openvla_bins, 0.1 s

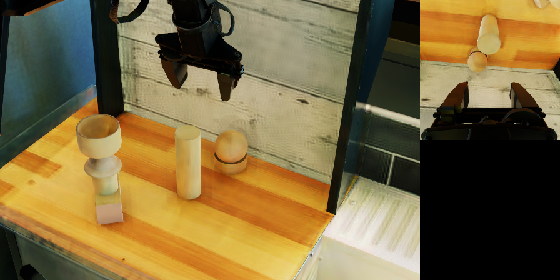R -7 -68 738, 13 58 80, -91 -26 34, 55. Camera 524, 0 -80 -61

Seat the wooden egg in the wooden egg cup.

132 131 133 130 131 129 255
